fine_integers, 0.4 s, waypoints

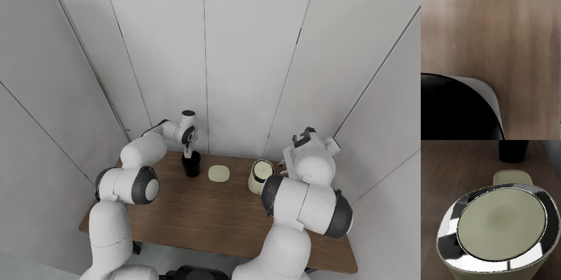R 502 -431 180, 5 64 -77, 100 -8 -1, 31. L 668 71 139, -5 4 -100, 99 -10 -5, 53. Camera -74 -61 1019, 69 1 -73, 0 -100 -1
50234,-43129,18008,-19000,-17468,-6850,3103,66788,7116,13912,-22884,-20637,125,5339

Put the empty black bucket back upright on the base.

50235,-43136,18002,-19000,-17469,-6845,3043,67526,6106,11691,-22981,-20888,518,5629
